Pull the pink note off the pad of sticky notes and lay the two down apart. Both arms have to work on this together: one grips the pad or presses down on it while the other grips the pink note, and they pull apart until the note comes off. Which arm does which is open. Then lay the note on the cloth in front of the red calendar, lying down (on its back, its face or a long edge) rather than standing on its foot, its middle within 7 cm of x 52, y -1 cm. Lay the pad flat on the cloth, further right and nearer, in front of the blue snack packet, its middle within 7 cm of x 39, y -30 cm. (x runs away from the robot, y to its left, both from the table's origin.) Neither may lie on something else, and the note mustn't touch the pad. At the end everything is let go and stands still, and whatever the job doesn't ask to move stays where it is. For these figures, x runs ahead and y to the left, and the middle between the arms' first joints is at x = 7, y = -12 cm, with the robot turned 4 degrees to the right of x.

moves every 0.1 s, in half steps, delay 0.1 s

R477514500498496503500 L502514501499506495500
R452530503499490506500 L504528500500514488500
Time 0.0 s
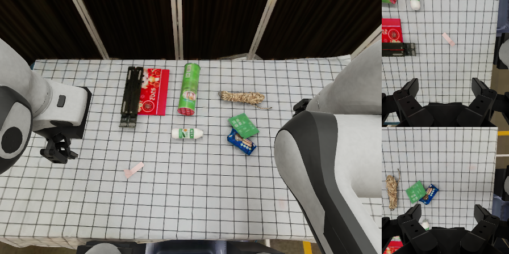C569 R561630291503600502496502400085e557546171 L434632295500600500496500400085e432547177

R429544503497486510494 L506544501498520483493
R412558505496482511494 L509556501497524477493
R407566504495480513500 L511564502496526475500
R434552503497486510500 L512552503498520480500
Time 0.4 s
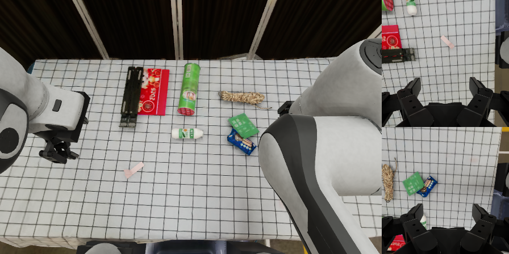C569 R552634292499600500502500400079e558545174 L434636295506600499488500401078e430547178

R435552504497486510495 L514552504498520480496
R431552504496484511495 L514552504498522480500
R419558504496482514500 L514556504497524477500
R436548502497486510500 L511548504497518482500
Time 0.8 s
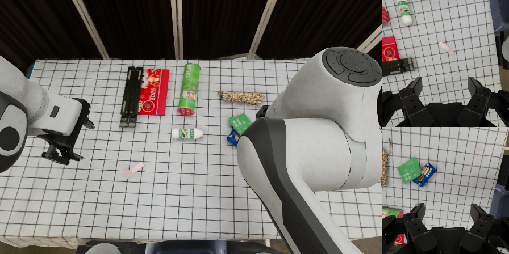C569 R542640292494600498509498400074e560543179 L435642295515599497478500402074e427545181

R435550501497486510500 L511550504498520480495
R429552503497484510500 L513552505498522480495
R417558503497482512500 L513558505498524476500
R436548502498486511500 L511548504498518483500
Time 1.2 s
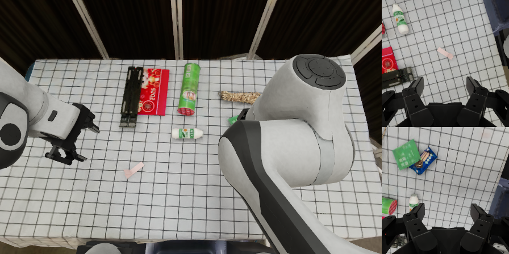C569 R533646293490599496515497401074e560541185 L436648295523597494468501405069e425543186

R435552501497486510493 L510550503498518483500
R432554502496484511493 L511552504499522481500
R419558504496482514495 L513556505499524478500
R435548504497486510500 L510548503498518483500
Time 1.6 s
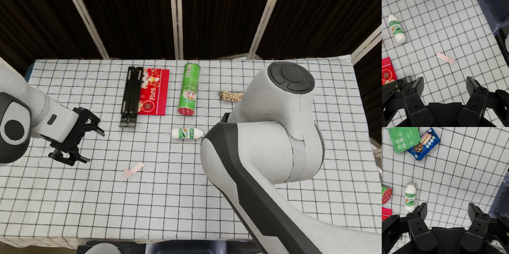C569 R523653293486599493522497403067e560540192 L437653295530595490460503409069e423542192

R433550505497486510500 L509550505497518482492
R427550506497484510500 L509552505498520480492
R416554509495482513500 L509556508497524477495
R432544509497486510500 L504546509498518483500
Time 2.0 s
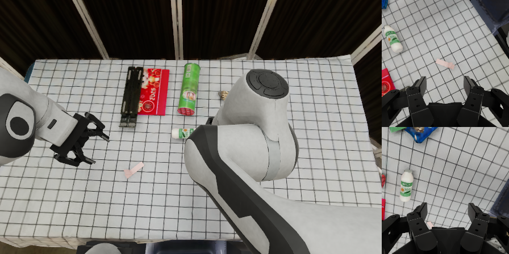C569 R514659292482598491529496404066e558539200 L438659294537592486451506413060e422540199

R430548510497486510492 L502548513497520485495
R426550513496484511492 L504550514498522483495
R415556511495482513495 L506554513498524480500
R432546509497486510500 L503546511497518485500
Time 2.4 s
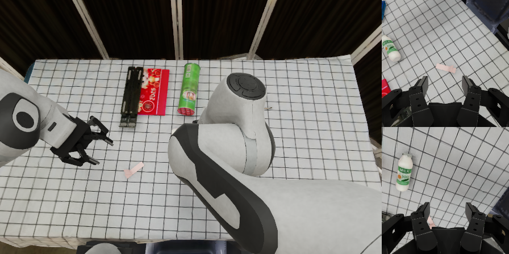C569 R504665293478597487535496407058e555538209 L439665294544588482444511418055e422539208

R430550510497486510500 L501548510496520486500
R424552512497484510500 L502550508496522484500
R415556511497482512500 L505554507496524479500
R431546511497486510500 L503544506494520483500
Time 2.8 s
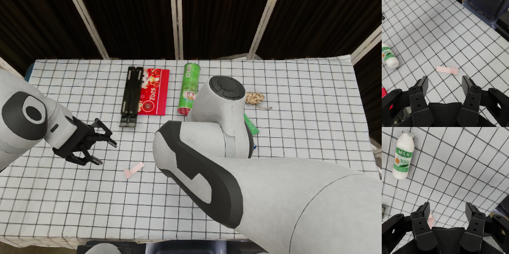C569 R494671293475595484542496409058e551540218 L439671294548585478437515424055e424539218

R430550510497486510492 L501546505494520483492
R426554513496486511492 L503546506492522482492
R415558511496484514495 L504550505494526478495
R432548509497486510500 L504542505494520483500
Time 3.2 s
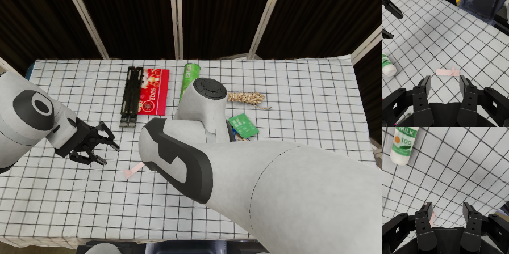C569 R486676293472594481547496412050e546541226 L440676294552581473433519429047e427540228

R428552509497486510500 L502548504494520483496
R424554512498486511500 L504550505495522481500
R417556512497484512500 L504550505494524478500
R430550510498488511500 L504544505494520483500
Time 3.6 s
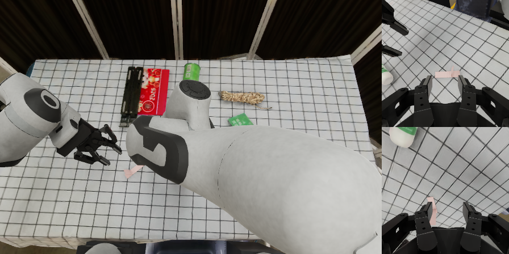C569 R475682294469592476554497416050e541545235 L440682294555576466427524436042e431543241

R437548510497488510492 L503542506494518483495
R444542509498490508492 L503536506495516485495
R448538509499490509495 L504532505496514484500
R454532508499492509500 L502528504496510486500
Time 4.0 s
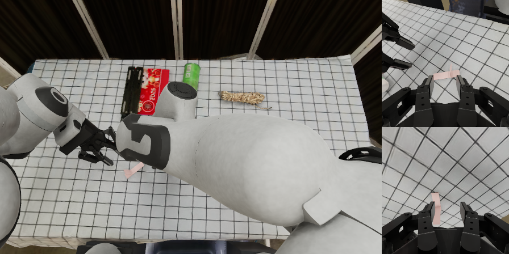C569 R467688294467590473559497419042e536550242 L441687294556572459423527443037e435547250

R459528507500494507500 L502524504496508486500
R466526506499494506500 L502520504496506486500
R469522505500496504500 L505518503496506486500
R472520505500496504500 L505516503497506489500
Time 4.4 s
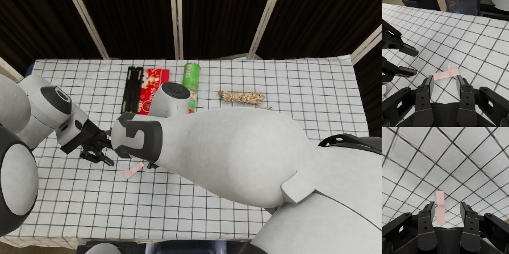C569 R463691295466590471561498421042e534552246 L440690294556570456421529446037e436550255

R471520502501496505500 L505516503497506489500e489520531
R471520502501496505500 L505516503497506489500e487518530
R478518501501496505500 L503512502497504489500
R483514502 L500508500498502492500
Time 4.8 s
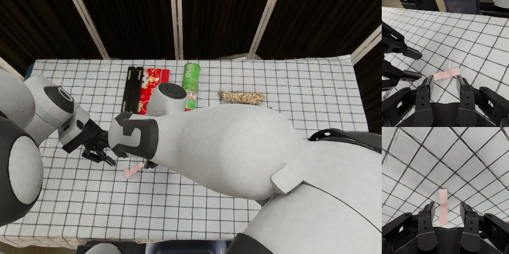C569 R460692295465589470563499422042e533554248 L441691295557569455421531448037e436552258

R489512503 L500506500497502494500
R489510503 L501504498497502494500
R492508502 L503502499497502494500
R492508502 L501502498497502494500
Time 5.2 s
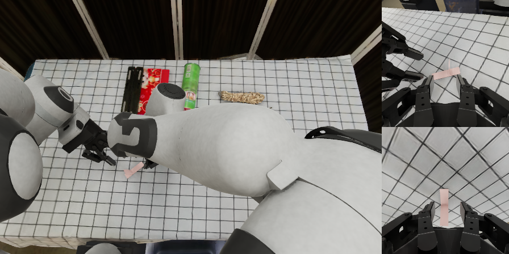C569 R459693295465589470563499423042e532555249 L441692295557568455421532448037e435552258

R492508502 L501504498497502494500
R492508502 L501504498497502494500
R492508502 L502504497499502495500
R493508500 L502504497499502495500
R494506499 L502504497499502495500
R496504500 L502504497
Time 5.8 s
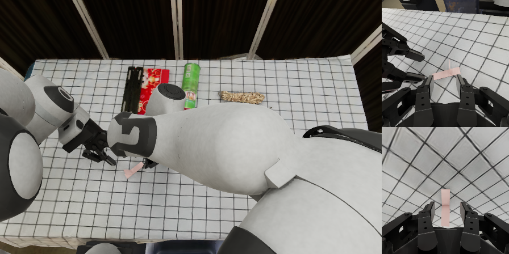C569 R459694295464588470563500423042e532555249 L441692295557568454421532448037e435552259

L502504497
L501504498
hold
hold
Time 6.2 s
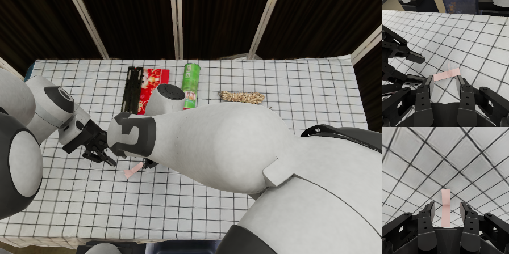C569 R458694295464588470564500423042e532555250 L441692294558567454421533449037e435552259

hold
hold
hold
hold
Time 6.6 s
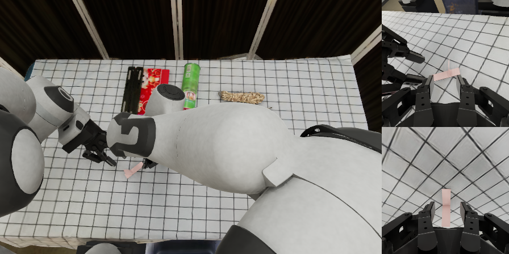C569 R458694295464588471564500423042e532555249 L441693294558567453421534449037e435553260

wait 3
R500502500 L505506491
R498504499 L508512482
R497508498 L515522467
R495510497 L520530454
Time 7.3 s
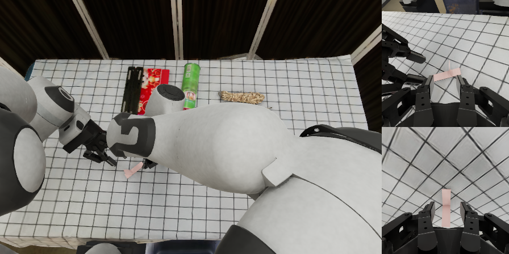C569 R458694295464588471564500423042e532556250 L442693294559566453421534449037e435553260

R493512496 L524532451
R492512498 L522530455
R492512498500502500500 L519524463503502506494e494492487
R491512499 L517520471503502506494e492490486
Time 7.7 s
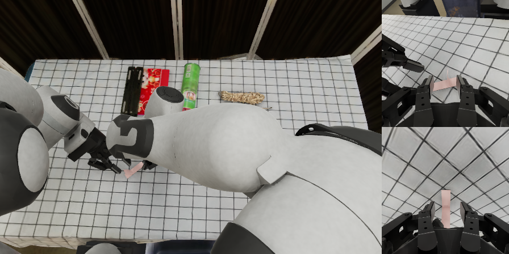C569 R457696295464589471563500423042e531556250 L445696288560564452422535448036e435554261

R493508500 L509512480503500506465
R494504499 L501506487503500506468
R496500500 L495502493505498507472
L494502494505498507482
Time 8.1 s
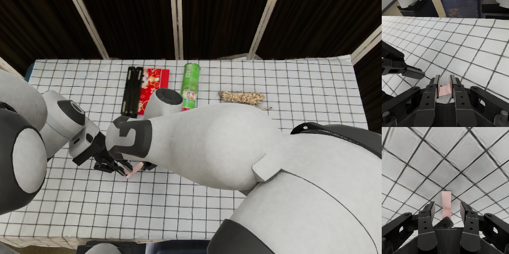C569 R457697294464589471563500422042e530557251 L448698286560563451422535449013e435554261

L494500494505498507492
L494500494505500507500
L494500494505500507500
L495500493505500507500
L495500493505500507498
L495500493505500507498
L495500493505500507498
L495500493505500507498
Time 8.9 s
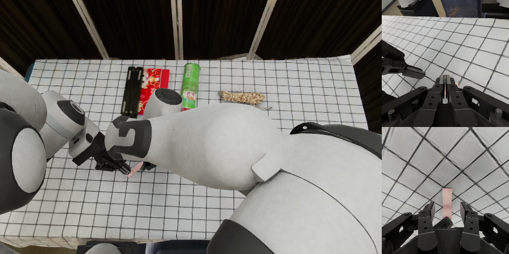C569 R456697294464589471563500422042e530557251 L448698286560564451422535449002e434554261

R498504499 L494494494503500506498
R495506497 L494490494
R492508493 L494482494
R491510492 L496478495
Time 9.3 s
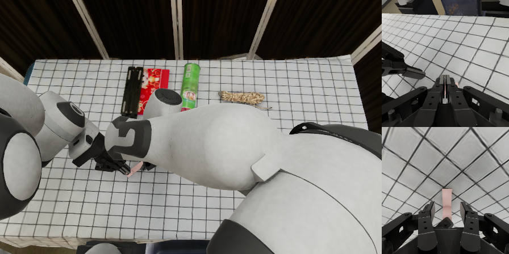C569 R456697294464589471563500422042e530557251 L447698286559566453421535449002e434553259

R491512492 L495474497
R491510495 L495478497
R491510495 L496476495
R488512493 L494476494
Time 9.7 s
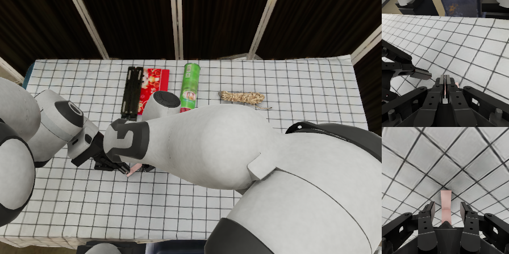C569 R455698293464588471563500422042e529558252 L448696286559566454421535450002e434551257

R488510493 L495476493e485488478
R491508495 L495480493e487490483
R495506497 L495484493
R497504501 L497488494
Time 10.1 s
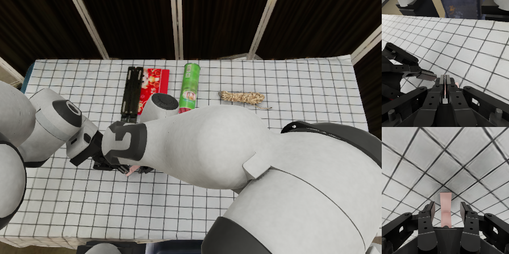C569 R454700292464588471563500422042e529559252 L447694286559567454421535450002e433550255

L497490494
L499492495
L499492495
L499494495
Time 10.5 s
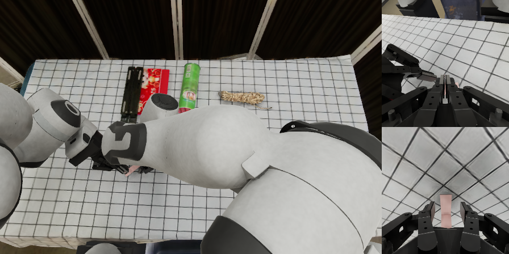C569 R454700292464588471563501422042e529559252 L447694286558567454421534450002e432550254

L498494496
L498494496
L499494497
L499494497
L499494497
L498494496
L498494496
L499494497
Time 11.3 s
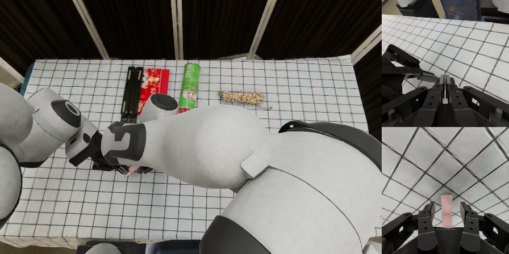C569 R453700292464588471563500422042e528559252 L447694286558567453421534450002e432550254

L499494497
L499494497
L501494498
L501494498
L500494500
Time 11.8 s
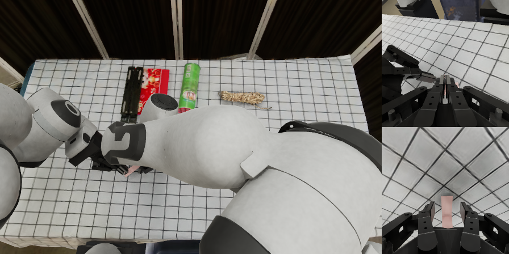C569 R453700292464589471563500422042e528559252 L447694285558567453420533449002e432549254

hold
hold
hold
hold
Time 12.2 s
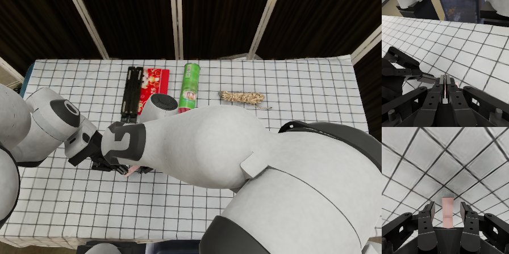C569 R453700292464589471563500422042e528559252 L447693285558566453421533449002e432549254

hold
R501498498498498499490
R499498497498496499490
R499500497498496499462
R499500497498496499469
